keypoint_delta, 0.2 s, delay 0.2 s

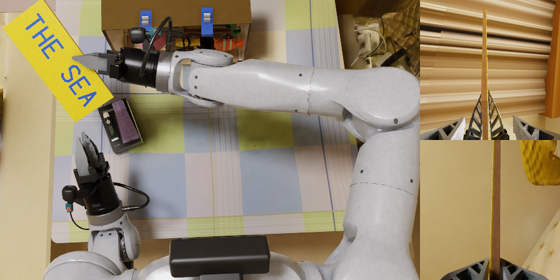R -245 739 320, -99 -2 14, 6 85 53, 5. L -248 820 184, -18 -51 84, -5 -85 -53, 29. Camera 1116, 0 98 22, 100 0 0

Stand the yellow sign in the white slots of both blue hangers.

R500500500500504502500496498 L504509488501497498501505502
